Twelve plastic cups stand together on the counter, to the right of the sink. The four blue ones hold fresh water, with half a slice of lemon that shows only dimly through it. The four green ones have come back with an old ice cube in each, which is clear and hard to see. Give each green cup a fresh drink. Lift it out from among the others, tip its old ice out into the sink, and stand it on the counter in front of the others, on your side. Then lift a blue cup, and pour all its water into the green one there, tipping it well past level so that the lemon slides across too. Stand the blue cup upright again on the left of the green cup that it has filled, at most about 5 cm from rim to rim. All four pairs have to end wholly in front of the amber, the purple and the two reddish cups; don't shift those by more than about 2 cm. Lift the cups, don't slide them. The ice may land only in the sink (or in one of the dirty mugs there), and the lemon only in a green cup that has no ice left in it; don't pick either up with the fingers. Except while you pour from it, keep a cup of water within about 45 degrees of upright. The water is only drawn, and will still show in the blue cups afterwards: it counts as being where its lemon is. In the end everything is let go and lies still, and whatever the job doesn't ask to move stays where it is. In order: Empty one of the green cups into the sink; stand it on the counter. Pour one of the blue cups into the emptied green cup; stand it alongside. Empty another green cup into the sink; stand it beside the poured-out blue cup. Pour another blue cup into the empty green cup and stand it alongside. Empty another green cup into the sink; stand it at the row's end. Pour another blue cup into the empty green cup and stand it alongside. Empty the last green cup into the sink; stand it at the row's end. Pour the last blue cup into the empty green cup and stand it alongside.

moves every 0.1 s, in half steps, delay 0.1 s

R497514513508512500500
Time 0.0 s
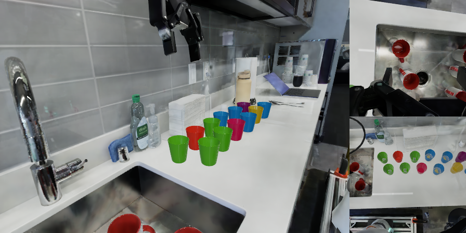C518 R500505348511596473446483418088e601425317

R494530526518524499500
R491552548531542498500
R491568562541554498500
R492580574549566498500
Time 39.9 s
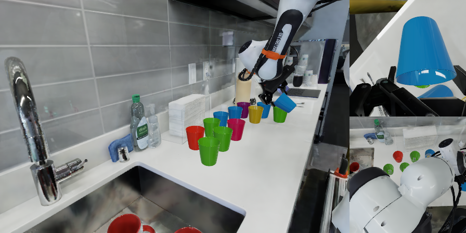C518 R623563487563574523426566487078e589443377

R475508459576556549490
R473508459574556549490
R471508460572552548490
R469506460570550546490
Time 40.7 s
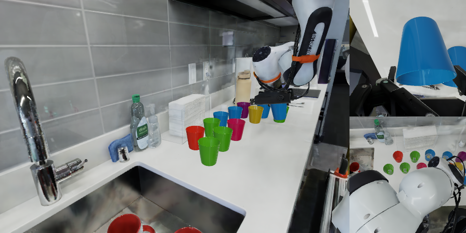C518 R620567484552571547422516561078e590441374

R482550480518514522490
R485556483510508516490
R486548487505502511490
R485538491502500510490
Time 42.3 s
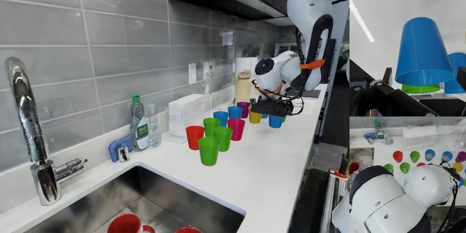C518 R618577482548571552427500568088e589444379

R501498496
R500496498
R500496498
R500496498
R500496498
R500496500
R500496500
R500496500
R500496500
hold
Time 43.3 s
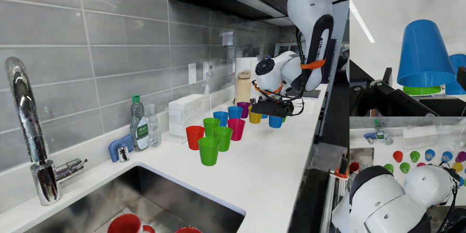C518 R618577481548571552427500568088e589444379

hold
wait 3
R497482495
R492466492
R479446483
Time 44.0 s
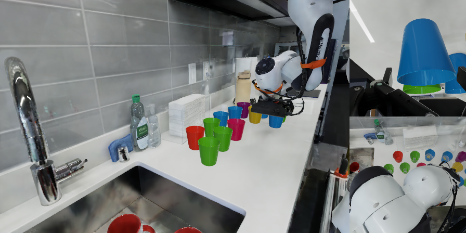C518 R618576481548571552427499568088e589443377

R465432476498498499500
R437434462497492497500
R415438451497488497500
R386456440497484495500
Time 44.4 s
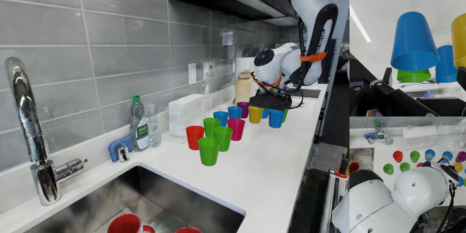C518 R611568479545571554425498566088e588438371

R367470432497480495500
R354482430496478493500
R348490429498478492500
R348492431500478492500
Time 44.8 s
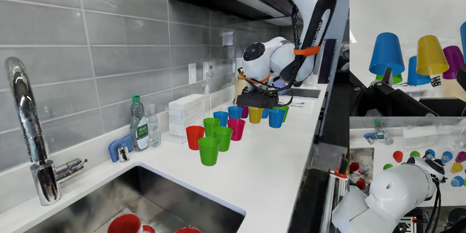C518 R589564470537572559417497555088e585433362

R349492435500478494500
R352492436500480494500
R355492440503480495500
R360496445503482495500
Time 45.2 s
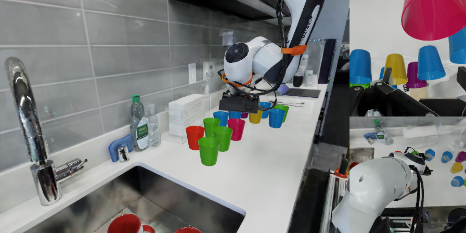C518 R563564460528572564409499541088e581431356

R367500447503486495500
R382504456501490496500
R393506461501494496500
R414510470501496496500
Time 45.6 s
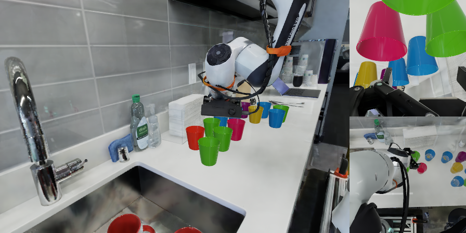C518 R541564451520572567405499531088e577430353

R429512479
R457514492
R478514503
R490514511499504496500
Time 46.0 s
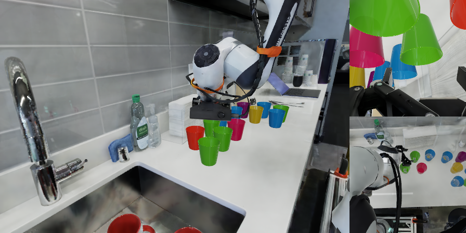C518 R531564446518571568404499527088e574431352

R496512516499506496500
R496512516499506496500
R495510514
R492508510
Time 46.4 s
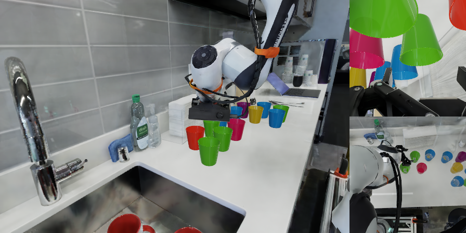C518 R531565447520571568404499529088e573431352

R493506506
R497502503
hold
R501496498
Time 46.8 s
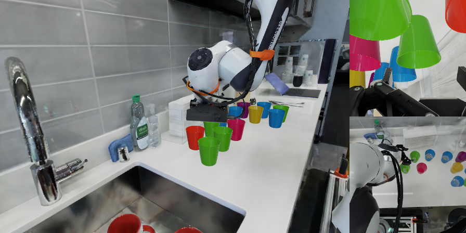C518 R530566448521571567405500530088e572432354

R503494497
R503494497
R503494497
R503494497
R503494497
R503494497
R503494497
R499508504
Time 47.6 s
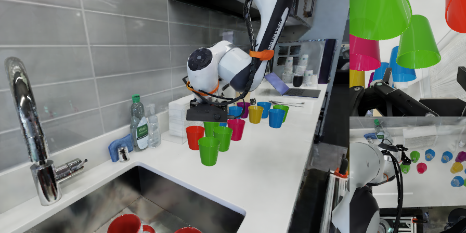C518 R529566448521571567404501529088e572432355

R497524511
R501542520
R503560530
R508564541
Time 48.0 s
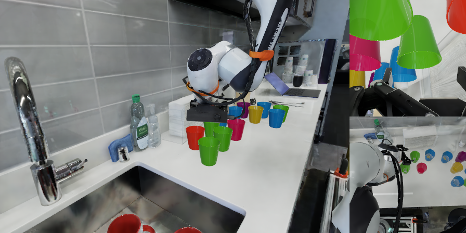C518 R530567448522571567404501529088e571433355

R510564549
R511554551
R509544551
R507534546501500506500
